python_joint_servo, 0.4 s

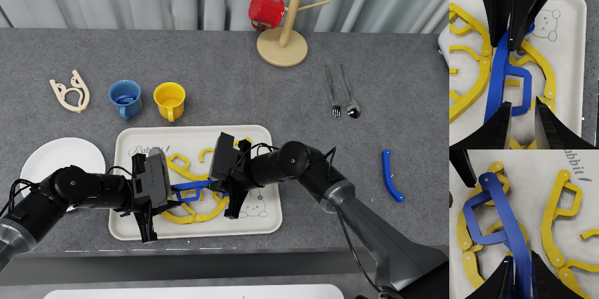R joints 28 86 -60 43 48 -72, 273 -45 77, 14 64 -76, 97 -24 -2, 13. L joints -28 79 -53 -54 47 86, 237 40 95, 19 -67 -72, -98 -17 -10, 21. Camera 12 -16 745, 45 -7 -89, -5 -100 6
right.servo_j([0.491, 1.494, -1.045, 0.749, 0.837, -1.260])
right.gripper.move(0.013)
left.servo_j([-0.487, 1.381, -0.923, -0.937, 0.812, 1.498])
left.gripper.move(0.021)

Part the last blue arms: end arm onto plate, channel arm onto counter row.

right.gripper.move(0.000)
left.servo_j([-0.491, 1.404, -0.935, -0.999, 0.820, 1.495])
